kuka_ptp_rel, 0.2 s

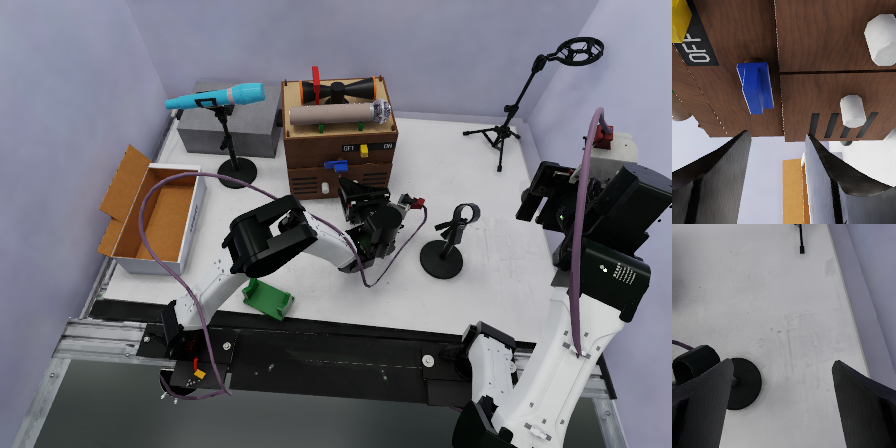R joints -26 42 69 -50 -16 -7, 215 -365 345, 92 -14 -37, -15 -99 0, 67. L joints -61 134 77 54 -79 88, 372 -15 136, 95 30 -1, -2 1 -100, 35. Camera -188 -13 849, 53 2 -85, 7 -100 2

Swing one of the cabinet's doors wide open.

R: GRIP(67.5)
L: PTP_REL {A1 0.13, A2 -2.52, A3 -2.96, A4 -2.00, A5 2.08, A6 -10.94}
L: GRIP(35.7)
